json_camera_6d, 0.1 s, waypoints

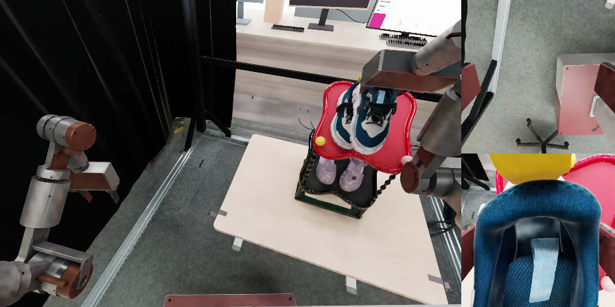R 389 -165 573, 15 4 99, 97 16 -16, 76. L -428 150 734, -2 71 70, 100 2 0, 84. Base. Camera 830, 0 -69 -72
{"right": {"position": [0.389, -0.165, 0.573], "rotation": [0.168, -0.986, 0.010, 0.974, 0.164, -0.156], "gripper": 0.076}, "left": {"position": [-0.428, 0.150, 0.734], "rotation": [0.013, -0.703, 0.711, 1.000, 0.020, 0.001], "gripper": 0.084}, "base": [0.000, 0.000, 0.000]}

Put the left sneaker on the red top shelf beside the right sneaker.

{"right": {"position": [0.470, -0.172, 0.596], "rotation": [0.194, -0.981, 0.012, 0.958, 0.187, -0.219], "gripper": 0.036}, "left": {"position": [-0.428, 0.149, 0.734], "rotation": [0.013, -0.704, 0.710, 1.000, 0.019, 0.001], "gripper": 0.084}, "base": [0.000, 0.000, 0.000]}
